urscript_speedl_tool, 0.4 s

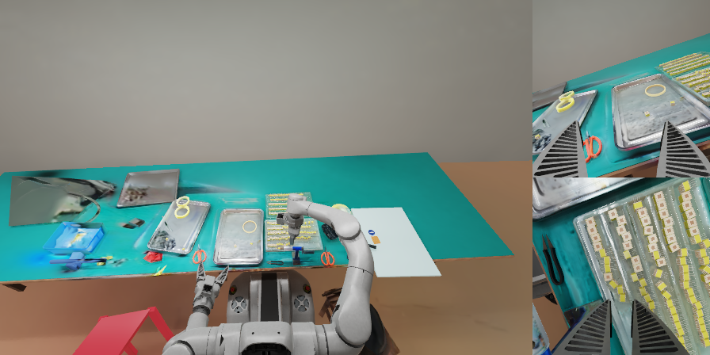R 119 1183 649, 0 100 -5, 32 5 95, 30. L -281 1075 466, -1 38 93, 95 29 -11, 119. Camera 1240, -2 71 70, 100 3 0

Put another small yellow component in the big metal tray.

speedl(in_tool([-0.001, 0.001, 0.029, 0.00, 0.00, 0.05]), a=5) # right
rq_move(187) # right
speedl(in_tool([0.000, 0.000, 0.000, 0.00, 0.00, 0.00]), a=5) # left
rq_move(2) # left
